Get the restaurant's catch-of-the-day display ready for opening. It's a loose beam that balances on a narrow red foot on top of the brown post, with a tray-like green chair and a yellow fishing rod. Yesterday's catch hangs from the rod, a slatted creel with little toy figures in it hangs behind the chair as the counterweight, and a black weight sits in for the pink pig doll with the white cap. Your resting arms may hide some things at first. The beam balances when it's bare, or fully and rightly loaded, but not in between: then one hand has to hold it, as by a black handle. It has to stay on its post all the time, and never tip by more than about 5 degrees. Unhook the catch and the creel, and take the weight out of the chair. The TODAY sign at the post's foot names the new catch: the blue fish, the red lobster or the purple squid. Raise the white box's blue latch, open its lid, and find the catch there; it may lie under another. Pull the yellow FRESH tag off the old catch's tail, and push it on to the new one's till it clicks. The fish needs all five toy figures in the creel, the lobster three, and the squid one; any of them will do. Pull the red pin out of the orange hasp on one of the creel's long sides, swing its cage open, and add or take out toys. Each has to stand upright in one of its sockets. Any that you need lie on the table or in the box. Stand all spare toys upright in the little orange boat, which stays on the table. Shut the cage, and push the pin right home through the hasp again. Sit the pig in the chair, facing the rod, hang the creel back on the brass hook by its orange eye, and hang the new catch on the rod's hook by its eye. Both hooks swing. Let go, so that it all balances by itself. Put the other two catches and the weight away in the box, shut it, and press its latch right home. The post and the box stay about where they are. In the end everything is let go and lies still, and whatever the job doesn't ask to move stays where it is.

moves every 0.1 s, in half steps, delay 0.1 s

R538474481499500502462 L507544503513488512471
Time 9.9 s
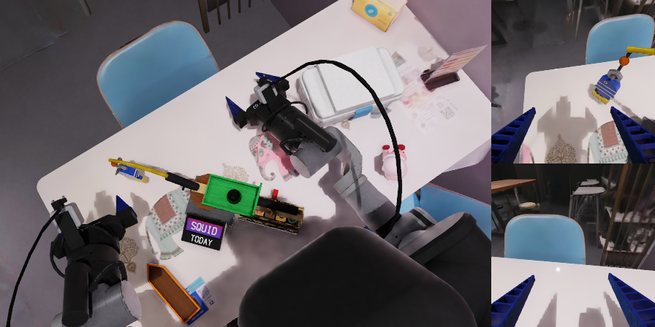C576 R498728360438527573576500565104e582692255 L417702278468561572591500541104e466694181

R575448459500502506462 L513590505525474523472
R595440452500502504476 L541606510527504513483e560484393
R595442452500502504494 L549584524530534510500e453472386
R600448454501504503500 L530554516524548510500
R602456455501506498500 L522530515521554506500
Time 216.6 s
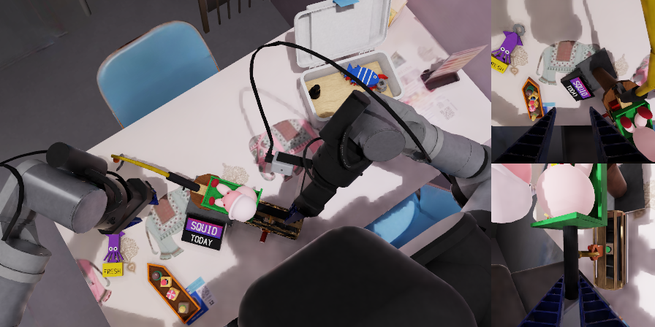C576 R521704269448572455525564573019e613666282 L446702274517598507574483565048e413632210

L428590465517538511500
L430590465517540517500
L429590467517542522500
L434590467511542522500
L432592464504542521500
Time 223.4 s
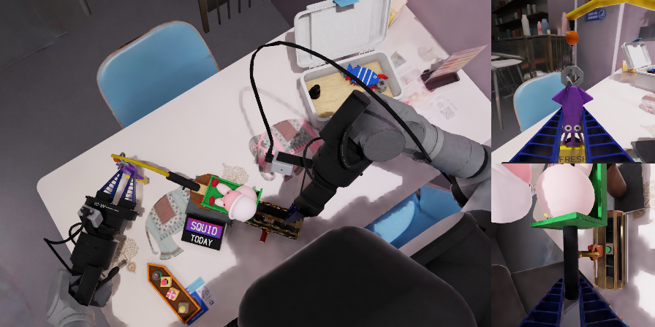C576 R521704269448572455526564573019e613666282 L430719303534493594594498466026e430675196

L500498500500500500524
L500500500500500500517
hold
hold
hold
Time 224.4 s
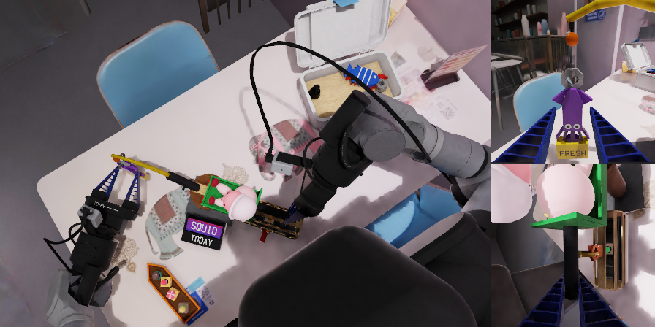C576 R521704269448572455526564573019e613666282 L430719303534493594594498466048e430675196

R500500500500500500522
R500500500500500500522
R500500500500500500515
hold
hold
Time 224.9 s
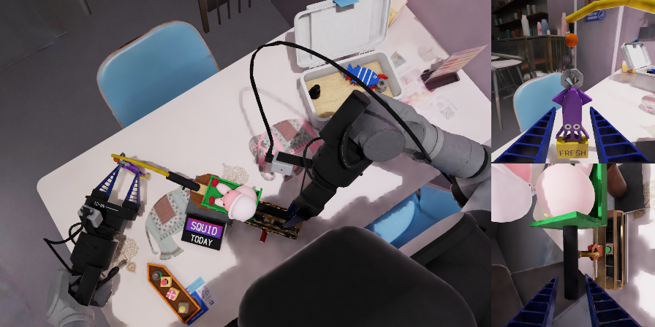C576 R521704269448572455526564573039e613666282 L430719303534493594594498466048e430675195

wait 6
R512484509 L494502478
R524468520 L487504458
R530464527 L481506445
R530464527 L485504447
R535476568509514495527 L491502468
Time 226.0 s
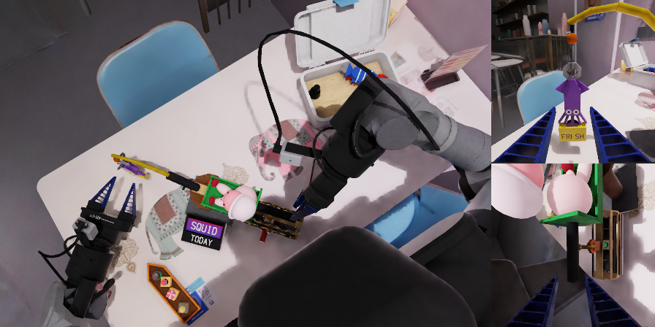C576 R525697272448572454525564573039e615662283 L427719295534493594594498466048e429674191

R540490611518526492527 L499500491
R542494627522532489516 L503496499
R542494627520532488500e526450506
R543492625520530488500e520452508
R543494625522532489500
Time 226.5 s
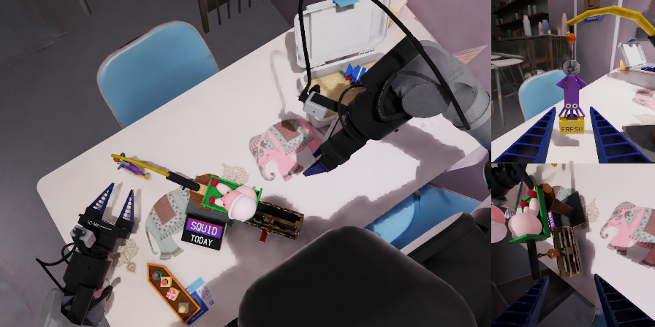C576 R534694300446581479546550574065e621652284 L427720292534493594594498466048e428674189

R541492624522532489500
R542492622520530488500
R541490624519530490500
R540490626521532491500
R541492624522532489500
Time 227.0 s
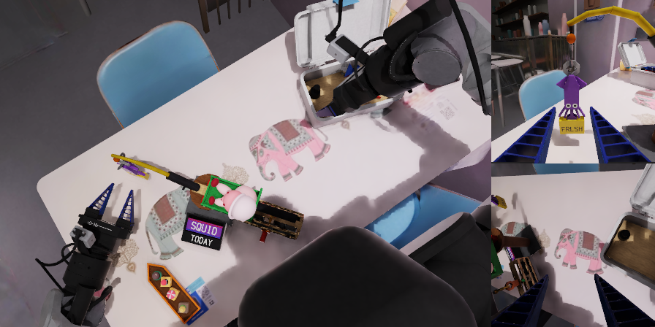C576 R545692333452587510570531565065e622644287 L427720292534493594594498466048e428674188

R542492622520530488500
R542490622519530490500
R542490622521530491500
R542492622521530491500
R540492621519530490500
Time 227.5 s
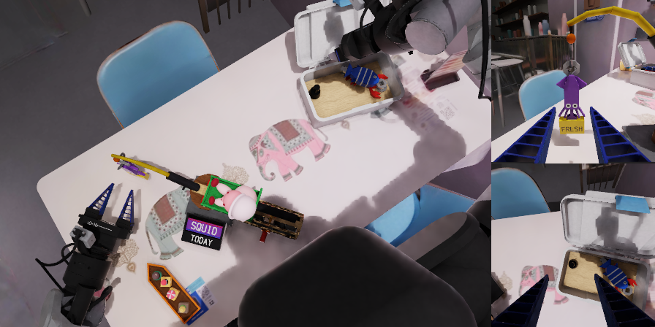C576 R556689365467586539587512547065e618640293 L427720292534493594594498466048e428674188

R542492622519532490500
R539492619519530490500
R521498566511518494500
R504502517
hold
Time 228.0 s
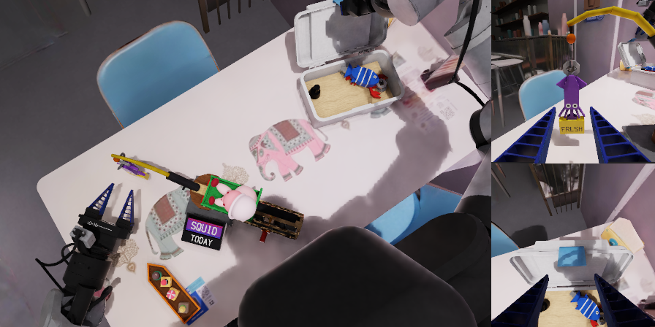C576 R564687390484581556596500528065e609639301 L427719292534493594594498466048e428674188

hold
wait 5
R496518516500498500495
R492534531498498499495
R493542534497502501495
R493538534
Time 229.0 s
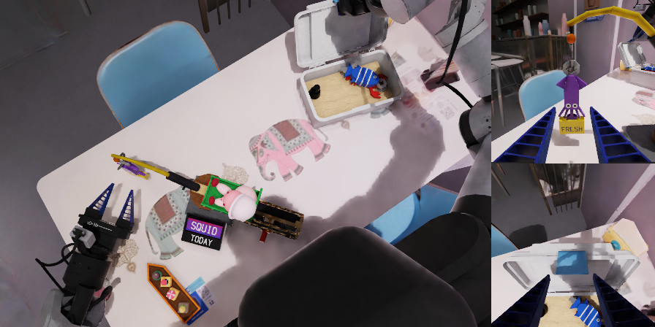C576 R563692394484581556596500529061e606641302 L427719292534493594594498466048e428674188

R497524518500500500495
R500506504500500500495
R501496503500500500495
R502496501500500500495
R502498501500502500495
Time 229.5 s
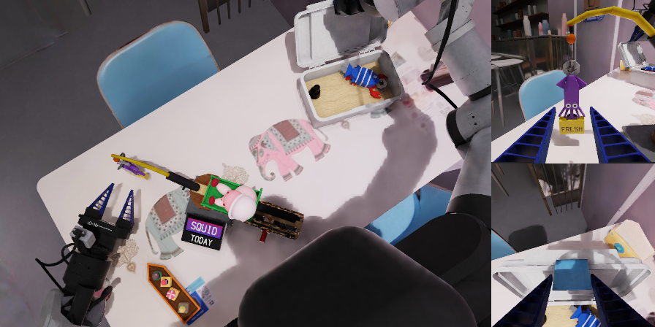C576 R562696397484581556596500528054e602644304 L427719292534493594594498466048e428674188

R502498501500502500495
R502498501500500500495
R500498500500500500495
R500498500500500500495
R500498500500500500495
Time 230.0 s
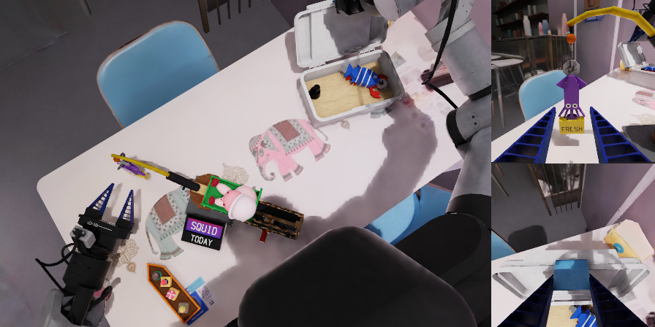C576 R562696397484581556596500528048e602643304 L427719292534493594594498466048e428674188

R500498500500500500495
R500500500500500500508
hold
hold
hold
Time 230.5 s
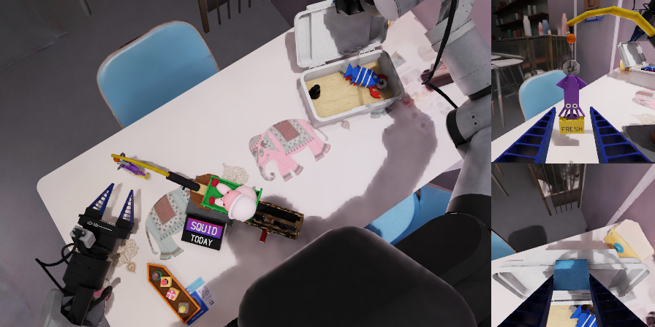C576 R562696397484582556596500528048e604643303 L427719292534493594594498466048e428674188

R510484465502500501500
R521470431506500502500
R527474412506498500500
R526484407505498498500
R527502405505498498500
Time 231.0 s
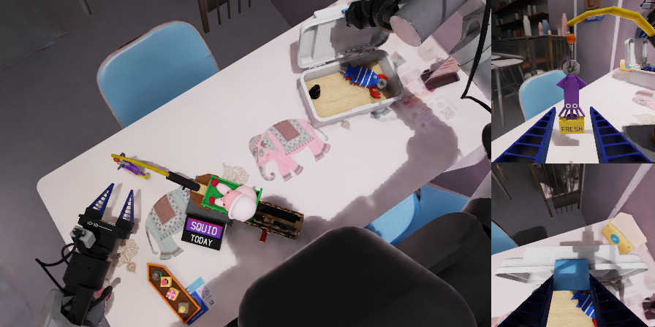C576 R566690384483579559596501527048e616641294 L427719292534493594594498466048e428674188

R527514405506498500500
R527528405506498502500
R526536409506498502500
R523548415507500503500
R524554419507500503500
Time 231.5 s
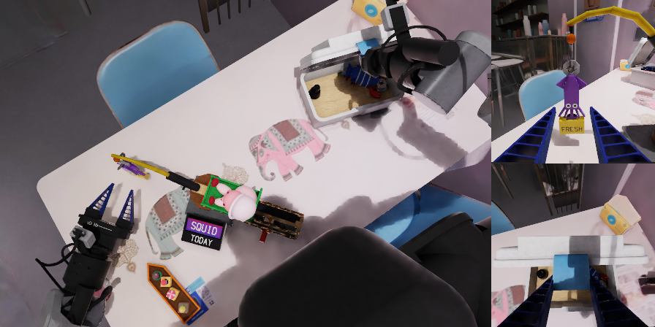C576 R573695361482575564596500528048e630644273 L427719292534493594594498466048e428674188

R522566425506500502500
R519572432508500501500
R516582439507500503500
R515588446506500502500
R512594460507500503500
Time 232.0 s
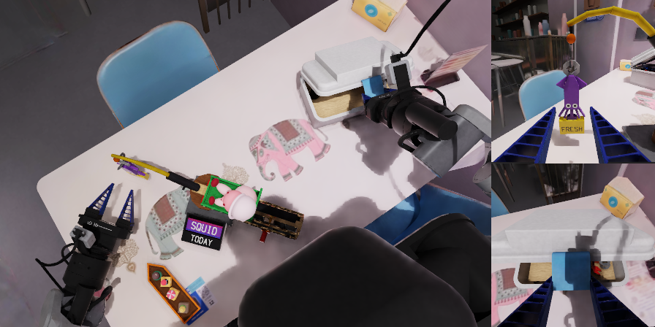C576 R578712345480569570596499528048e632656248 L427719292534493594594498466048e428674188

R508598469507502505500
R506580481505502504500
R503562488506500502500
R501546498506500502500
R499542502506500502500
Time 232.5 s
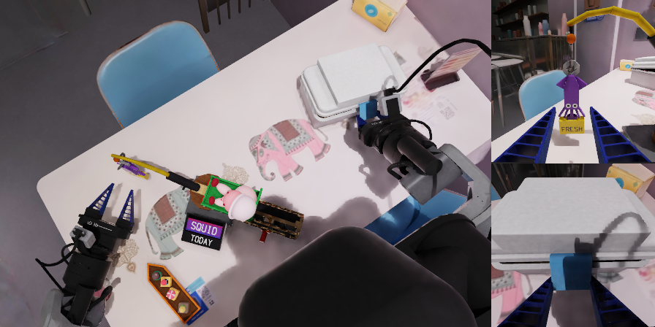C576 R579731340478563574596500528048e625666234 L427719292534493594594498466048e428674188

R498530510507500503500
R497524514509502504500
R498512510508500501516
R499506502502500501516
R500502500500500500510
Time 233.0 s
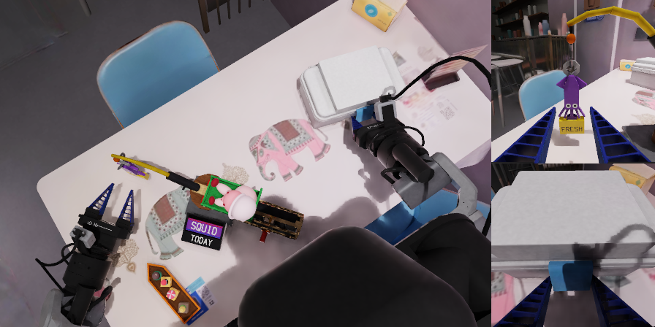C576 R578737342477558578596500528057e621671232 L427719292534493594594498466048e428674188

hold
hold
R501504498
hold
R505488483
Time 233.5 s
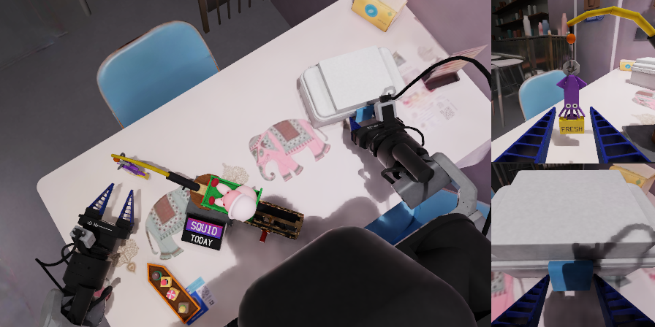C576 R579737342477558578596500528063e621670231 L427719292534493594594498466048e428674188

R509476467
R512470460
R512468460502500501500
R507480477
R503494493
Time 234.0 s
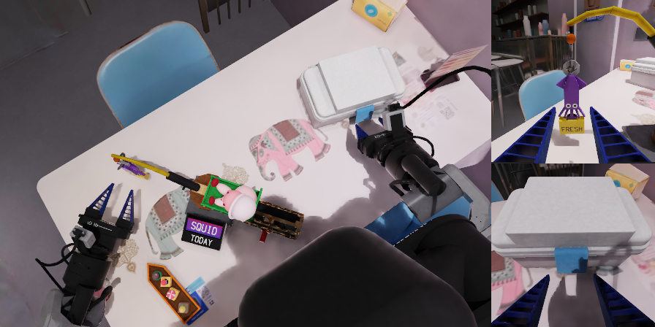C576 R581731334477558578596500528063e623666224 L427719292534493594594498466048e428674188

hold
hold
hold
R497502501500502500463
R496506505500502500463
R493508508500502500476
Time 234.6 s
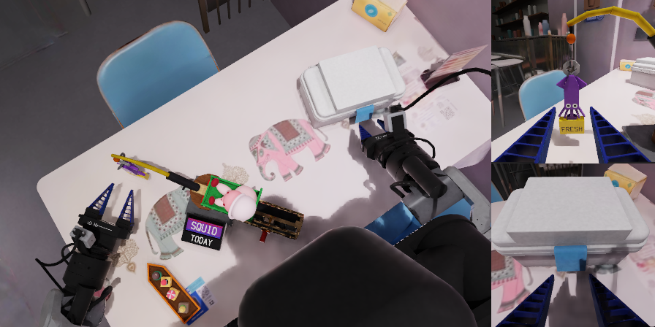C576 R581731334478557579596500528041e622666223 L427719292534493594594498466048e428674188

R495510507500502500494
R496510509
R497510512
R497510514
R496510516
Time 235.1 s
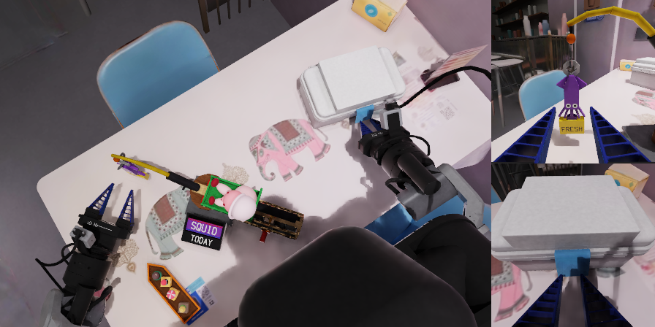C576 R579733336478557579596500527027e620669225 L427719292534493594594498466048e428674188

R496510516
R497510514
R497508512
R498506510
R497504507
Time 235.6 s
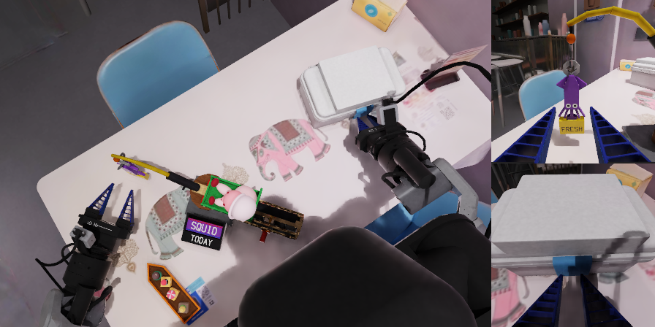C576 R579735340478557579596500526027e620671228 L427719292534493594594498466048e428674188

R497502507
R497500507
R498498506
R504484484500500500540
R510472465500500500540
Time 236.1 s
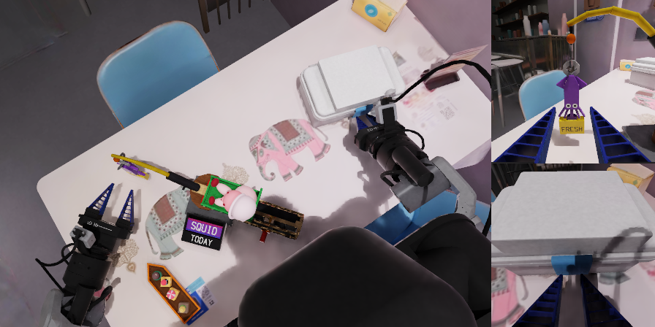C576 R578735340478557579596500526033e620671228 L427719292534493594594498466048e428674188

R514470454500500500526
R512470453500500500507
R507480473
R501492492
hold
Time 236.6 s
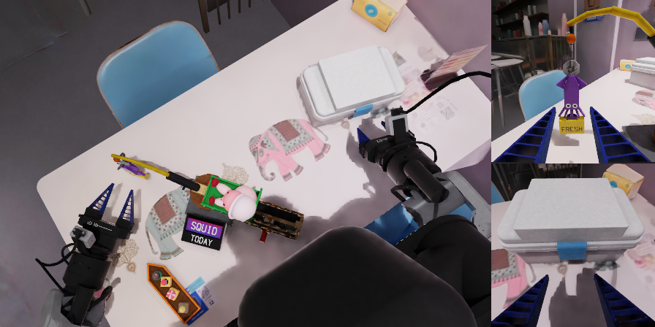C576 R581729331478557579596500527065e622665220 L427719292534493594594498466048e428674188

hold
hold
hold
hold
hold
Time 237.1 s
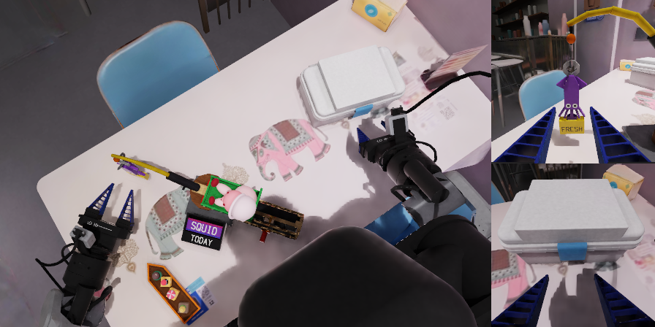C576 R581729331478557579596500527065e622665220 L427719292534493594594498466048e428674188

hold
hold
hold
hold
hold
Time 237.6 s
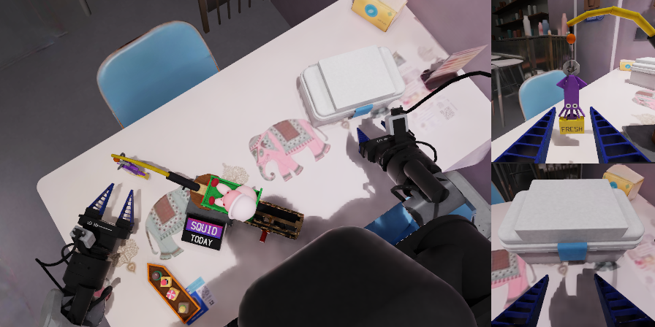C576 R581729331478557579596500527065e622665220 L427719292534493594594498466048e428674188

hold
hold
hold
hold
hold
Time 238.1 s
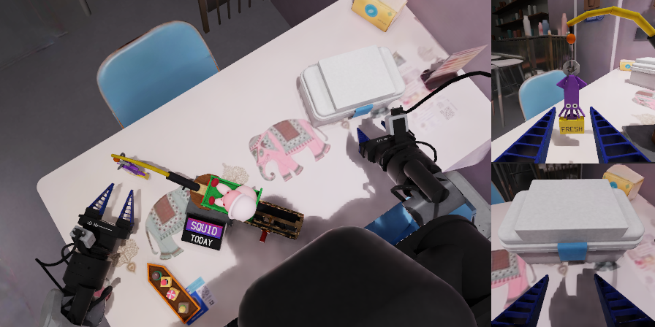C576 R581729331478557579596500527065e622665220 L427719292534493594594498466048e428674188

done
